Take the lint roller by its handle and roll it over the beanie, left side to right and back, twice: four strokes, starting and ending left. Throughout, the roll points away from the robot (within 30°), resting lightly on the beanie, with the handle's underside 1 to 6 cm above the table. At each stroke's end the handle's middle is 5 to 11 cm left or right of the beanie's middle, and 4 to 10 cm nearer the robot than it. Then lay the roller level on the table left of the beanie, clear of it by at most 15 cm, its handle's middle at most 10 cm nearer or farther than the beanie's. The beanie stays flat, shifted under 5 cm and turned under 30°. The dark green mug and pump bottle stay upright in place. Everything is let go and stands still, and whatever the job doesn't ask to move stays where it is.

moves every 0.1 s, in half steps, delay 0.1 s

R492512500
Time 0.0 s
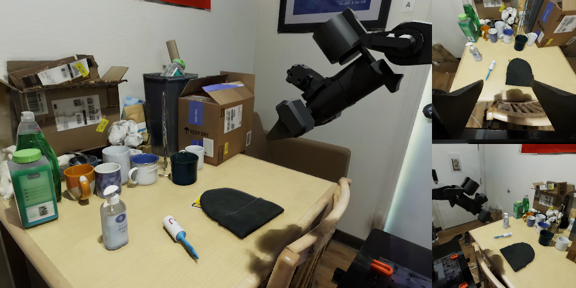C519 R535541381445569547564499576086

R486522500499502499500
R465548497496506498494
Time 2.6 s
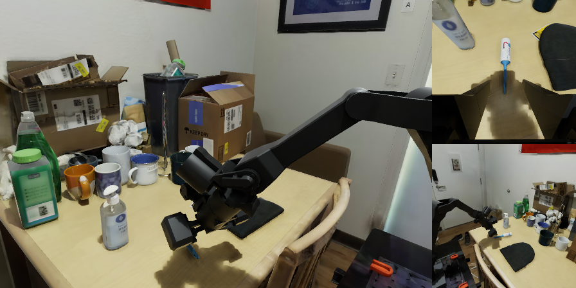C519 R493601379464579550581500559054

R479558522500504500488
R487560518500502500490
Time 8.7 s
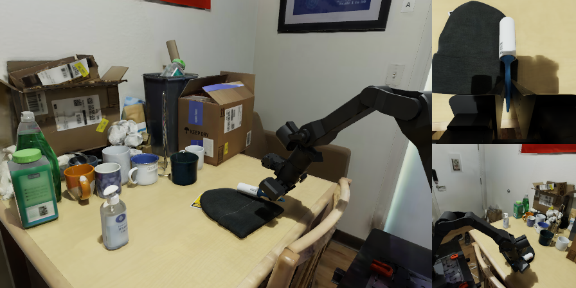C519 R547607431467590528566500575008

R462504456496500496500
R450510437495500494500
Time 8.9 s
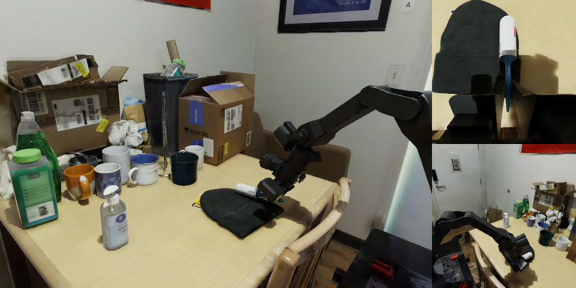C519 R545607429468591527565500576008

R438510424493500493500
R433510420492500494500
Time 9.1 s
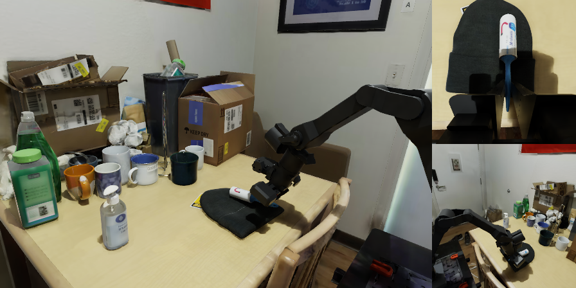C519 R539607422470592526565500576008

R436508423493500496500
R442506426495500494500
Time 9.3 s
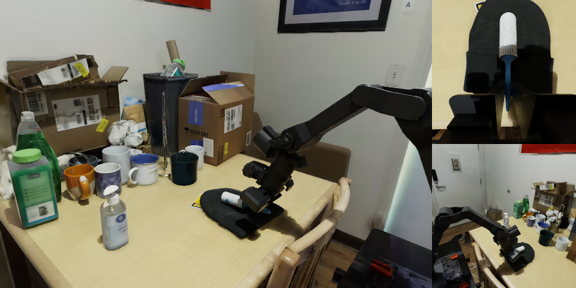C519 R533608414472593524565500576008

R461504449495502494500
R474502467496502496500
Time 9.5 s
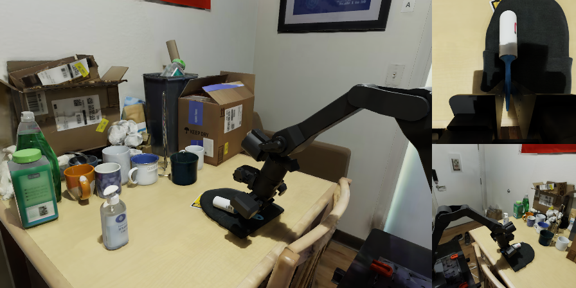C519 R527608408474594523565500576008

R500502497
R518504516497500497500
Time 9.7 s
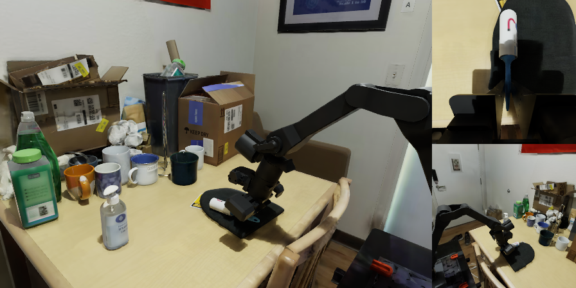C519 R525608405475594522566500575008

R541504541
R555502559497500494500
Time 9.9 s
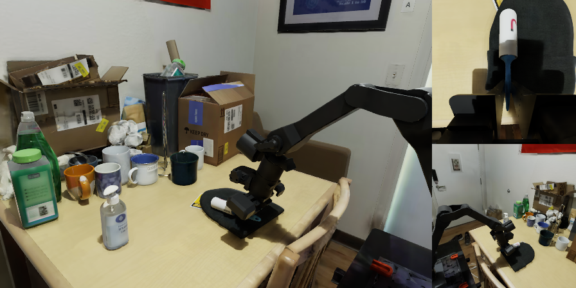C519 R527608408476595521566500575008

R567500572497500494500
R569496577497500494500
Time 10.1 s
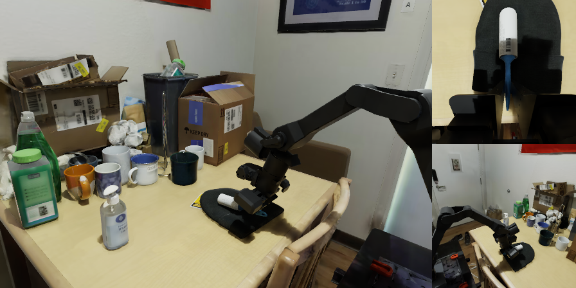C519 R533608414477595520566500575008

R567496572
R563496567496500496500
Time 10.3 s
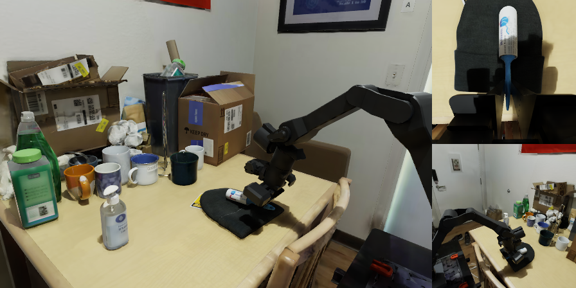C519 R540607422478596520566500575008

R546500547
R530502529497498497500
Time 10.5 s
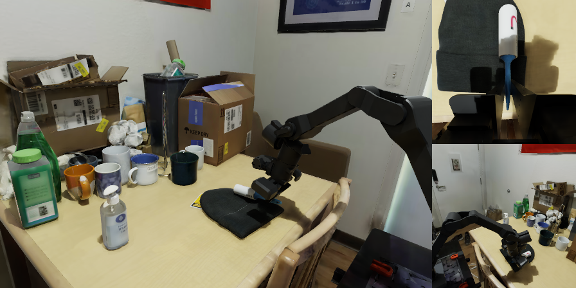C519 R546607428479596518566500575008

R503504503499498496500
R488502484
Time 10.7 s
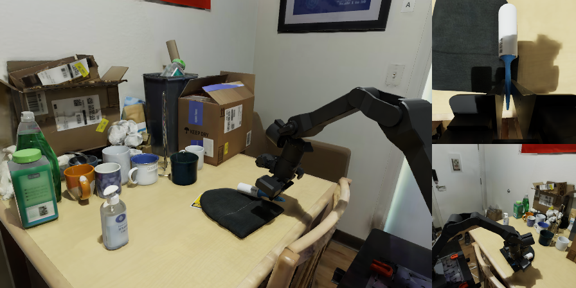C519 R548607431480596518566500575008

R462504456496500496500
R451508439493500496500
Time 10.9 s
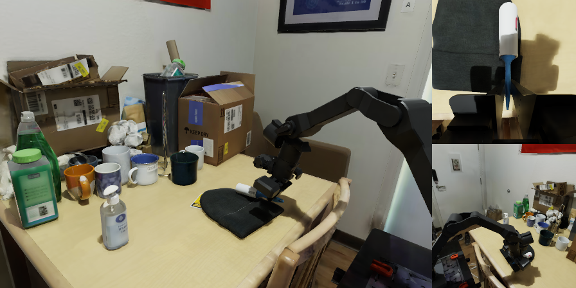C519 R546607428481597517565499576008

R439510426492500494500
R432510418493500496500
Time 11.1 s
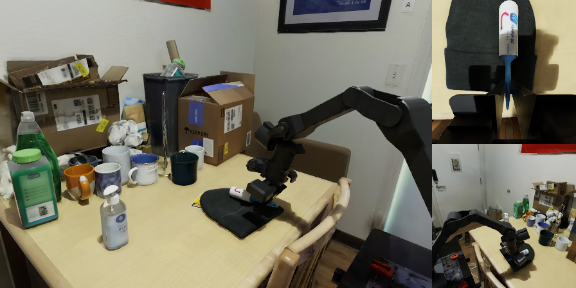C519 R540607422482597515565500576007

R436508423495502494500
R442504429495500494500
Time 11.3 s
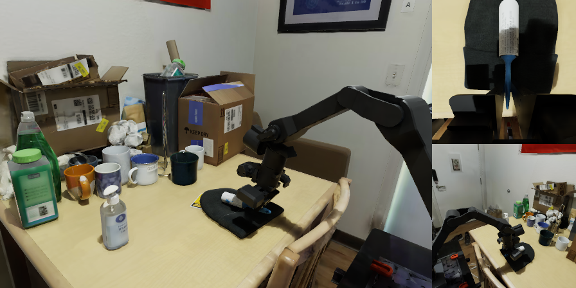C519 R533608414484598513565500576007

R459502450496500496500
R474502467496500496500
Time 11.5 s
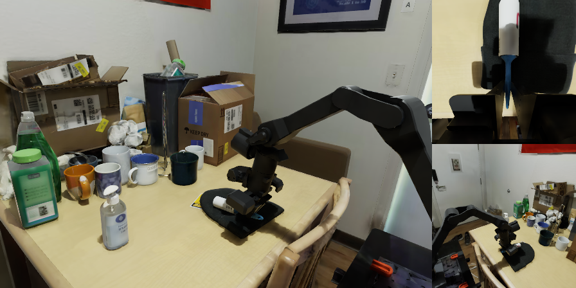C519 R527608407486598512565500576007

R491500487
R497502494
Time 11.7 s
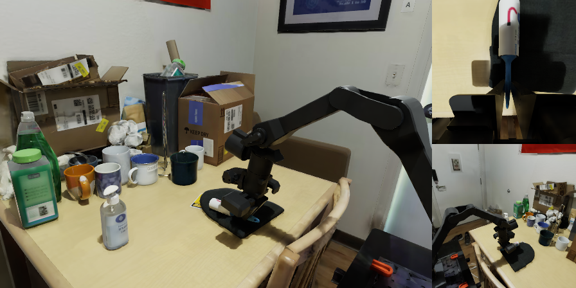C519 R525608405487599511565500576007

R503504497
hold
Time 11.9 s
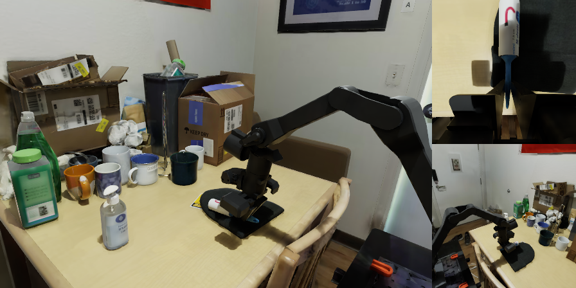C519 R525608404488599511565500576007

R501504499
hold
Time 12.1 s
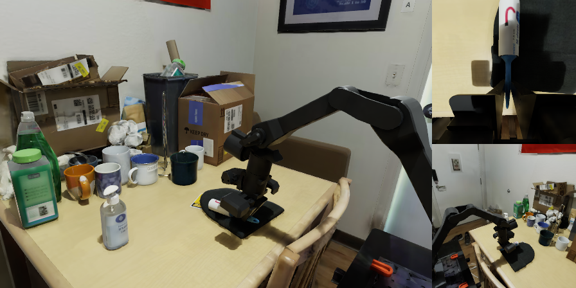C519 R525608404488599511565500576007

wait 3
R499498496501500501500
R496494496504500504500
R476490486507500507500
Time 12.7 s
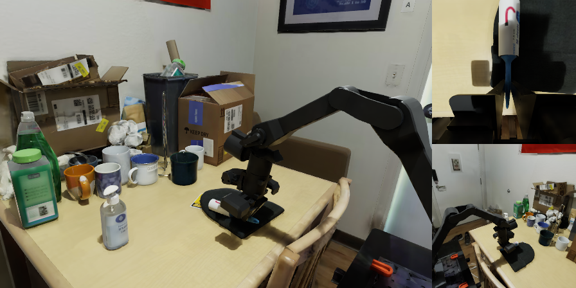C519 R525608404487599511565500576007

R461484479508500512500
R442490467507500510500
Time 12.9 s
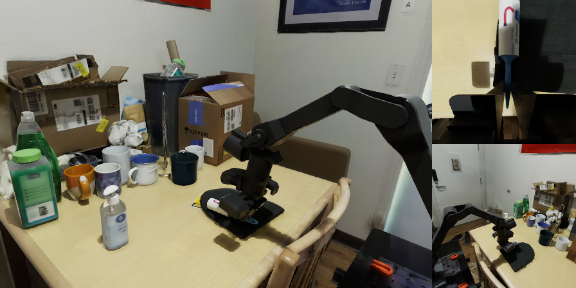C519 R523607402485598513565500576007

R433494461505500509500
R431500461504500504500
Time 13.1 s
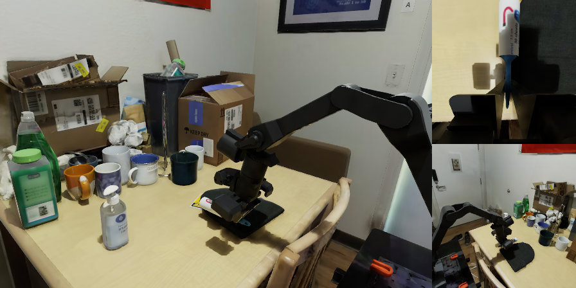C519 R517607399482597515565500576007

R435506462
R453516473
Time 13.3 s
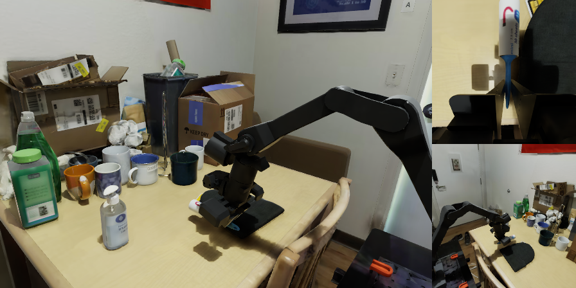C519 R510607395481597517565500576007

R470526482
R483530494
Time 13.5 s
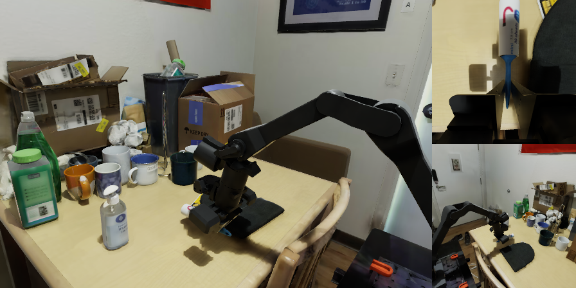C519 R506609392481597517565500576007

R493530501
R499522501
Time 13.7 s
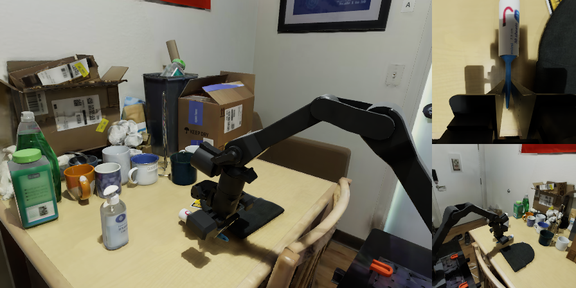C519 R505613392481597517565499576007

R500516503
R499506501
